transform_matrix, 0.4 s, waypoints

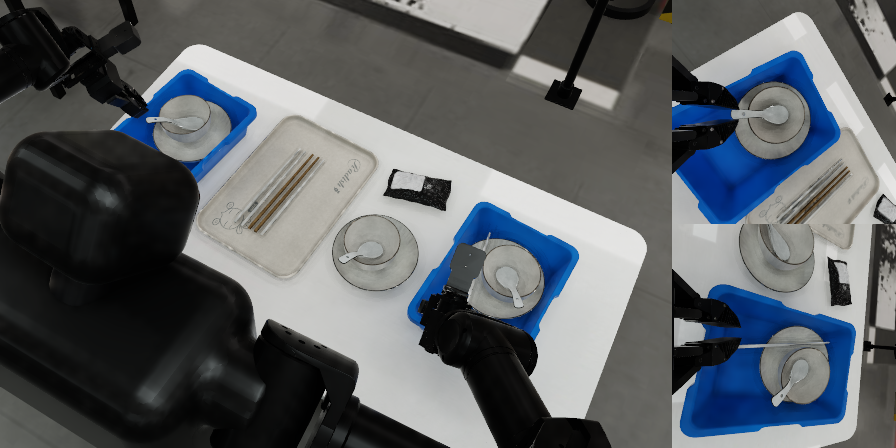R 403 -319 117, 49 8 -87, 12 -99 -2, 13. L 500 460 140, 33 -27 -91, -63 -78 0, 13. Camera -151 -386 1285, 45 25 -86, 49 -87 0
right matrix: 0.862 0.120 0.492 0.403 0.096 -0.993 0.076 -0.319 0.498 -0.018 -0.867 0.117; gripper: 0.013
left matrix: 0.708 -0.626 0.328 0.500 -0.567 -0.780 -0.265 0.460 0.422 0.002 -0.907 0.140; gripper: 0.013

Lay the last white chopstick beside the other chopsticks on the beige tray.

right matrix: 0.860 0.130 0.493 0.405 0.110 -0.991 0.071 -0.344 0.498 -0.007 -0.867 0.097; gripper: 0.014
left gripper: 0.014
